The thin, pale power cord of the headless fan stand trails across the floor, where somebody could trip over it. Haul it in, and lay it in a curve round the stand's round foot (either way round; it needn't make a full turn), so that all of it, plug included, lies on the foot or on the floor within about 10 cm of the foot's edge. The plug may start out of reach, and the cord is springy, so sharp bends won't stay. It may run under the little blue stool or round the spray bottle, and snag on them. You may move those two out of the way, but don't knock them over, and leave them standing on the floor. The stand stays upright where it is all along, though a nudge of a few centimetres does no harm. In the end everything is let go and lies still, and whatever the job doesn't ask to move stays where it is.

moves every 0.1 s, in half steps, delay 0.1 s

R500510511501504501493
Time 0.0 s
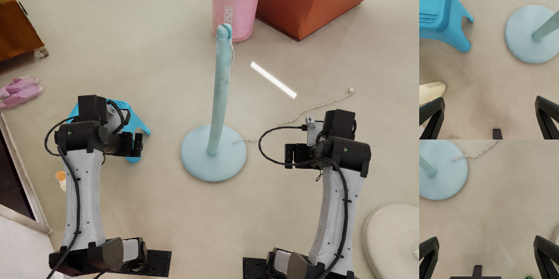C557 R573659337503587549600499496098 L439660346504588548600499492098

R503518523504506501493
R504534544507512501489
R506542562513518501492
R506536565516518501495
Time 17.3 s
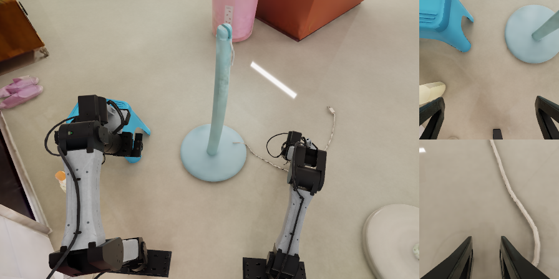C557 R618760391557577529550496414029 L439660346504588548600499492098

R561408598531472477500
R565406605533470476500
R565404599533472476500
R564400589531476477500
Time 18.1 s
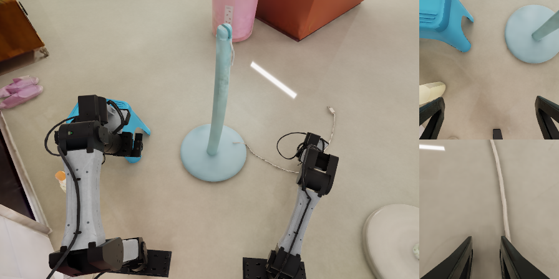C557 R633761398552574543567496426029 L439660346504588548600499492098

R534398574531490480500
R534398571531492480500
R537398571531492480500
R535396572531494480500
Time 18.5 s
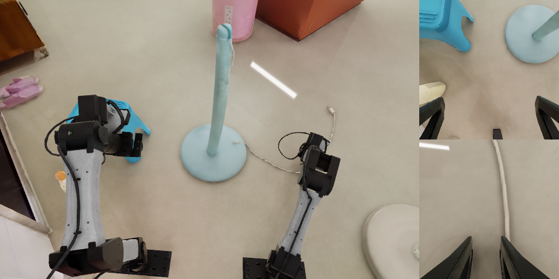C557 R635762400550574545570496429029 L439660346504588548600499492098

R530396569531494480500
R524394566530496482500
R521394564530498482500
R521394564530500482500
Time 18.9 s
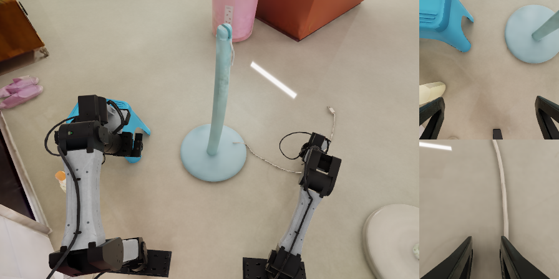C557 R636762401549573547572496430029 L439660346504588548600499492098

R521396564530500482500
R523396562530500482500
R520404557528500483500
R516420541523500486500
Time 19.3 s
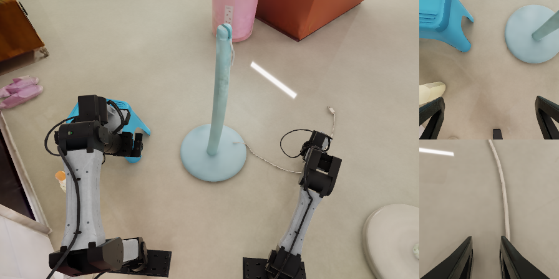C557 R638758404551570550572497430029 L439660346504588548600499492098

R511438525516502490500
R507446518511502492500
R504454516508500494500
R501464513507500496500
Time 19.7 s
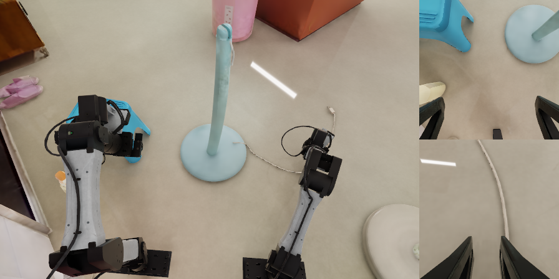C557 R640753407554565554571498430029 L439660346504588548600499492098

R499480507
hold
R497510497
R499512496
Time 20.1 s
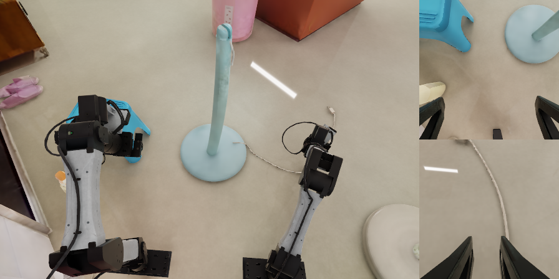C557 R640748409556561556571500430029 L439660346504588548600499492098

R499512496
R499512496
R499512496
R499512496
R499512496
R499512496
R499510496
R513522499497500503526
R528532503499498501526
R549552507499498501483
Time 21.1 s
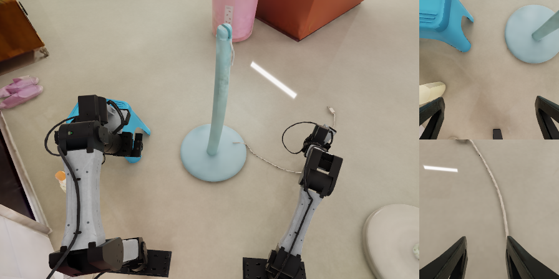C557 R640747410556561556571500430047 L439660346504588548600499492098

R557580500496496504470
R559600489492496506483
R538592482490496507500
R521580490490496507500
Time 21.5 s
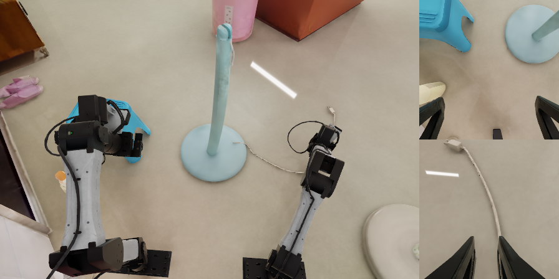C557 R650752412556559558571500430025 L439660346504588548600499492098

R511566500494496506500
R508560506496496504500
R506566500494496506500
R501570493492496506500
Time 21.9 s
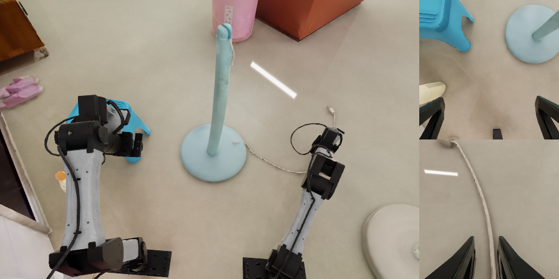C557 R654755414556559558572500430025 L439660346504588548600499492098

R499568490492496506500
R499564490493496507500
R501560490494498506500
R503560492494498506500
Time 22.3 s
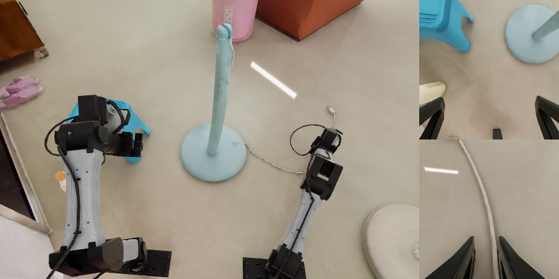C557 R654759415555560558573500431025 L439660346504588548600499492098

R504562490494498506500
R501558487494498506500
R500554483494500506500
R499550482494500506500
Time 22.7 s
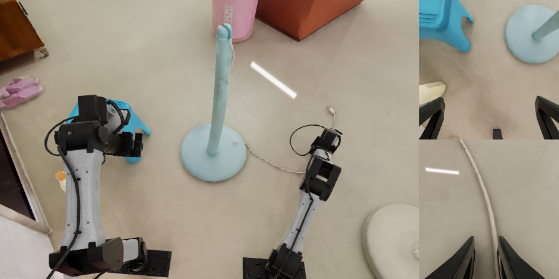C557 R655761416555560558573500432024 L439660346504588548600499492098

R500548483494500506500
R500548483494500506500
R500548483494500506500
R499542484496500504500
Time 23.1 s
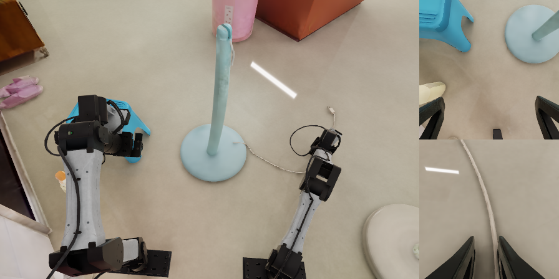C557 R655762415555561558573500431024 L439660346504588548600499492098

R499528490
R497522492
R497522492
R496522490
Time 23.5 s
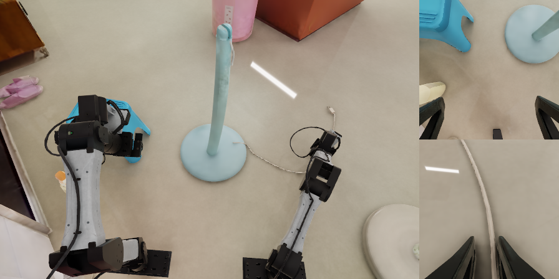C557 R655764415554560558573500431024 L439660346504588548600499492098

R496522490494500503500
R494522492494500503500
R494520489494500503500
R494520492494500503500
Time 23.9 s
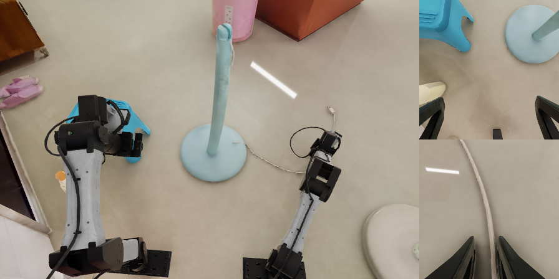C557 R655764415555560559573501432024 L439660346504588548600499492098

R493520490493500504500
R493520490493500504500
R494520492493500504500
R494518492494500503475
R494516492494500503475
R496516490494500503492
R494518489494500503500
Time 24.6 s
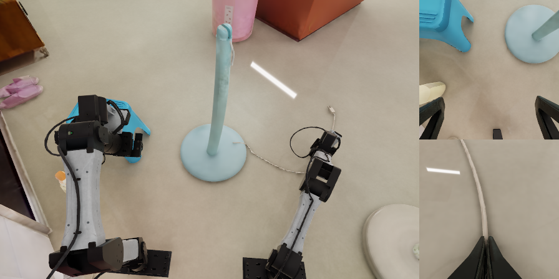C557 R655764415554560559573501432004 L439660346504588548600499492098

R496516490494500503500
R496516490494500503500
R496518490494500503496
R496516490494500503496
R496516490494500503496
R496518490494500503496
R496516490494500503496
R496516490494500503496
R496516490494500503496
R496516490494500503496
R496516490494500503496
R496516490494500503496
R496516490494500503496
R492502489494500503496
R489488486494500503496
R475456477494498503496
R460426469493494504496
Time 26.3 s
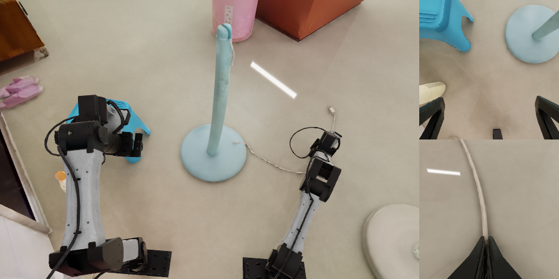C557 R655764414554559559573501432004 L439660346504588548600499492098

R442394459496486501496
R434358465503478497496
R456362490513480493496
R487362530523486489496
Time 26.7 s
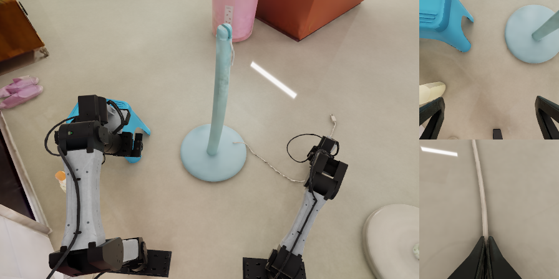C557 R645764400547571552576497435004 L439660346504588548600499492098

R513362558531490483496
R516364561531494483496
R517364559531494483496
R517364559531496483496
